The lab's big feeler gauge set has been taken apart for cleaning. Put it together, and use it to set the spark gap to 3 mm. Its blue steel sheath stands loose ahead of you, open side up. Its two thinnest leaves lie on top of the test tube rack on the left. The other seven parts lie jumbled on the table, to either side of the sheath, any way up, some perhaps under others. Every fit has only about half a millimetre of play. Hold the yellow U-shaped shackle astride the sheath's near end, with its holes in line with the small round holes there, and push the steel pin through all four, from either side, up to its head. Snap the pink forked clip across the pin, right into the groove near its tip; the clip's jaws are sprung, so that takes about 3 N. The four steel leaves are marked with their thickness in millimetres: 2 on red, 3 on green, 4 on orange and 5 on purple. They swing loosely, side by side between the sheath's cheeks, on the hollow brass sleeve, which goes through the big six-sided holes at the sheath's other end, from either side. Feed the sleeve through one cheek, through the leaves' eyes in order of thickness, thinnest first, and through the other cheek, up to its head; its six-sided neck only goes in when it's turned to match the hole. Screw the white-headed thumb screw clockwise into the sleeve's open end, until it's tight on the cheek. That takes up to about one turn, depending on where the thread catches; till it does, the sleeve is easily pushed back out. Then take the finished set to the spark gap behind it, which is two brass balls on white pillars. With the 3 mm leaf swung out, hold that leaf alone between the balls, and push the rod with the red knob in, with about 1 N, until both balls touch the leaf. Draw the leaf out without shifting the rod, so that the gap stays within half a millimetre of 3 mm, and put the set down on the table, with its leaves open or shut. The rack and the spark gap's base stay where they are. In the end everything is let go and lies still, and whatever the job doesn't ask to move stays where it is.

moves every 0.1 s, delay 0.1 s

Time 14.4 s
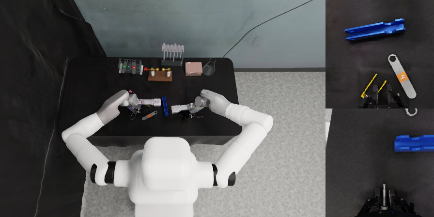C571 R534810343458591493484500599017e610704303 L478801355532593517497519402018e396732294

L495501501516549511500
L496501500515548510500
L496501501515548510500
L496501501516548510500e499483508
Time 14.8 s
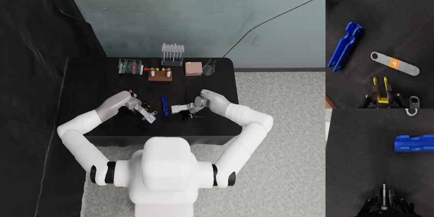C571 R534810343458591493484500599017e610704303 L478801355531594517429534438018e394725297

L497501500516549510500e500484507
L496501501515549510500
L497501501515548510500
L498500501516548509500
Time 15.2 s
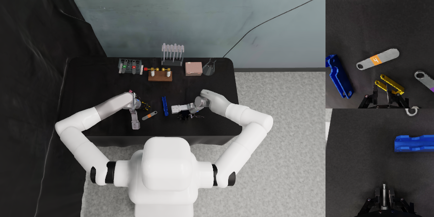C571 R534810343458591493484500599017e610704303 L477801355531594517405529511018e394719300

L494500505505530510500
L489499510496510513500
L489496517495505513500
L489497517495505513500
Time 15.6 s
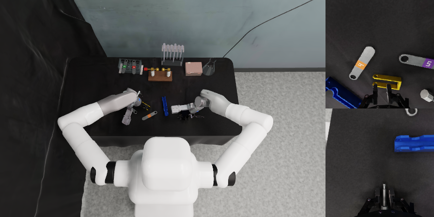C571 R534810343458591493484500599017e610704303 L474801357521597511413514547018e399716305

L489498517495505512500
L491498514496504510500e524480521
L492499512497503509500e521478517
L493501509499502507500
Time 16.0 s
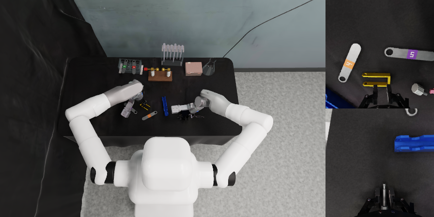C571 R534810343458591493484500599017e610704303 L471800362507600502415505552018e408711313

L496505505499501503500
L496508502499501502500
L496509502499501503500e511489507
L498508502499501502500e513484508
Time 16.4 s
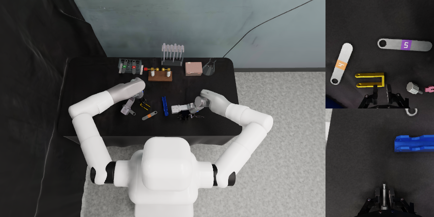C571 R534810343458591493484500599017e610704303 L469802364502600500416502554018e412709316

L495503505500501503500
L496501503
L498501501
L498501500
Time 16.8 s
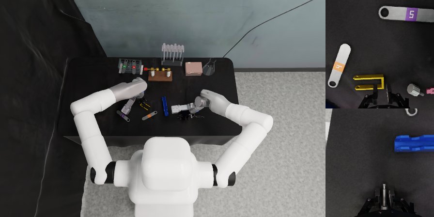C571 R534810343458591493484500599017e610704303 L469803365500600500416500555018e415706318

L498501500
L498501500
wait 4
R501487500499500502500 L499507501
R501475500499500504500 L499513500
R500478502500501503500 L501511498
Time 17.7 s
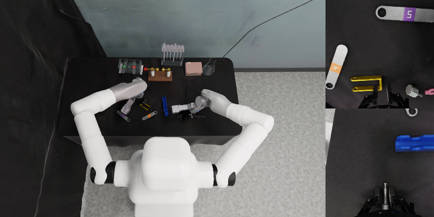C571 R535807342457590492484501599018e611704302 L468805366499600500416499555018e416706318

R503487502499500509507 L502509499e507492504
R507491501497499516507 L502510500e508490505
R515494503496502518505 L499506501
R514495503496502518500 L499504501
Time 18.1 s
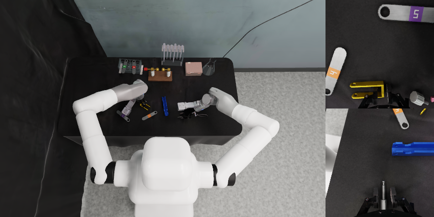C571 R537801343440579490483500599024e615705297 L468810365500600500416500555018e418705319

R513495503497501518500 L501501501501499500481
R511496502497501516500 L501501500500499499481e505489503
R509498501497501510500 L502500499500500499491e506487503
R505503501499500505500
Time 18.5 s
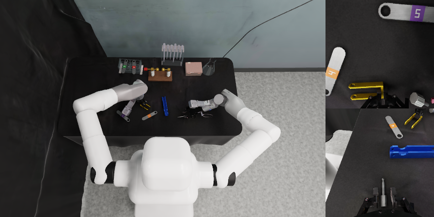C571 R541799343424564487484501599024e618710294 L468810365500600500416500554004e419703320

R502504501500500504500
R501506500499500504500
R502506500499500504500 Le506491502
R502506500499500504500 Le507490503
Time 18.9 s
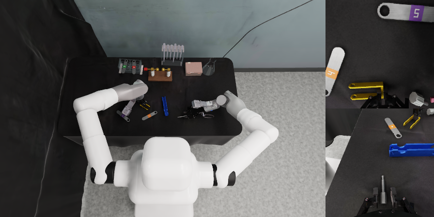C571 R542802344420559487484500599024e617713295 L469810365501600500416500554004e420702320

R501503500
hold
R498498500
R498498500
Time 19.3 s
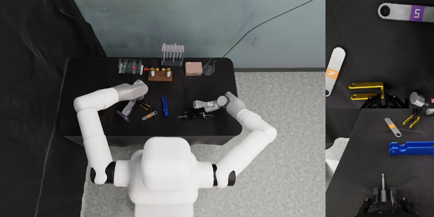C571 R542803344419558487485500599024e616714295 L468810365500600500416500554005e421700321

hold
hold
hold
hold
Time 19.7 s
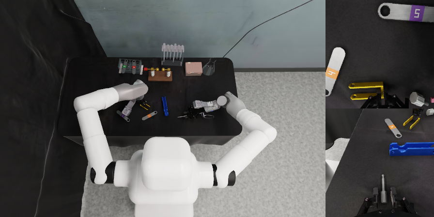C571 R542803344419557487484500599024e616715295 L469810365500600500416500554005e421699320

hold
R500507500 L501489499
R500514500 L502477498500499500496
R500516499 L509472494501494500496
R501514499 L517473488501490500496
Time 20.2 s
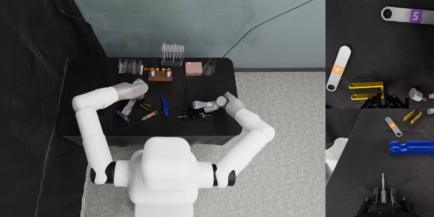C571 R542805344419557487484500599024e615716296 L470805364500600500414500552005e420696320

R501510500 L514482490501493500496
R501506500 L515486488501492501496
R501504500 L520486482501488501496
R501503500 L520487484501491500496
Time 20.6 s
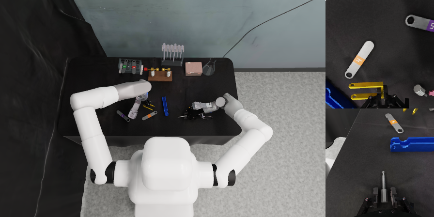C571 R542808344419557487484500599024e614718297 L478796357500600501407500536005e421690320

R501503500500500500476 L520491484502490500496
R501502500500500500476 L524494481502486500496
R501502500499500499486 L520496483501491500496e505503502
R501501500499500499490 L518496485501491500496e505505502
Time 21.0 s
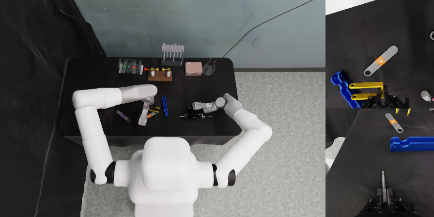C571 R542809344419557486484500599011e614718297 L486794351499600504402498521005e424687320

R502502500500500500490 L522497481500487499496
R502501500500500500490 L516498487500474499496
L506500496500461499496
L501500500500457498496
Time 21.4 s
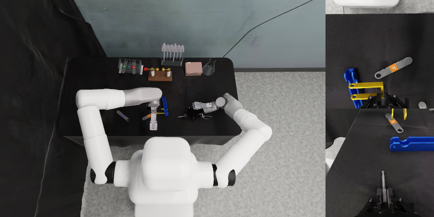C571 R542809344419557487484500599011e614718297 L491793346499600504402500480005e425689321

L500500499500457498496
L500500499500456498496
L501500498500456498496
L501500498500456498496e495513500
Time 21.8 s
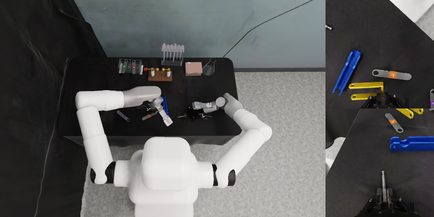C571 R542809344419557486484500599011e614718297 L491793346499600504429502429004e424693321

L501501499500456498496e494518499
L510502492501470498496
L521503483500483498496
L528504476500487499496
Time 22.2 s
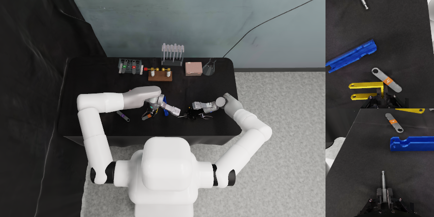C571 R542809344419557486484500599011e614718297 L493793344499600505475505403005e423699321

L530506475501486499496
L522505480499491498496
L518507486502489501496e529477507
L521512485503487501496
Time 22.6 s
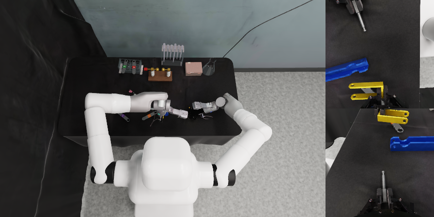C571 R542809344419557486484500599011e614718297 L504795335500600505494505400005e432701323

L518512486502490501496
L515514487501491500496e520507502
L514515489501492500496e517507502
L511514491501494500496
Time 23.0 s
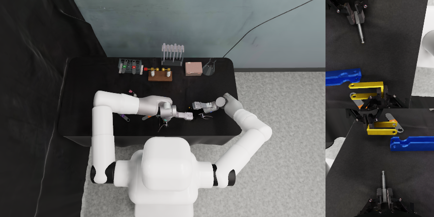C571 R542809344419557486484500599011e614718297 L510800330499600507507507400005e439700325

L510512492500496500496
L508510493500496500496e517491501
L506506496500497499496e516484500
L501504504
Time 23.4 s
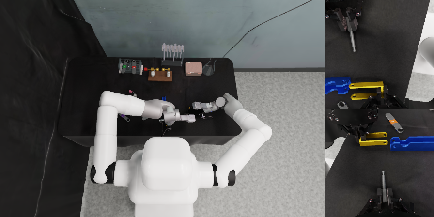C571 R542809344419557486484500599011e614718297 L514804326499600506514506401005e445701325

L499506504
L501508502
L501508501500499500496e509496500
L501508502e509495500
